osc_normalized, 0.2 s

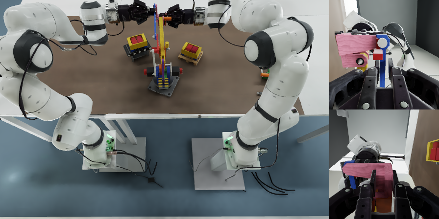R 569 40 288, -3 100 2, 4 2 -100, 27. L 528 82 352, 5 -100 2, -6 2 100, 17. Camera -294 6 982, 42 2 -91, 1 -100 -2

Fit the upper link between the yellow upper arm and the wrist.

[0.000, 0.000, 0.000, 0.000, 0.000, 0.000, 1.00, -0.007, -0.001, -0.001, 0.000, 0.000, 0.000, 0.61]
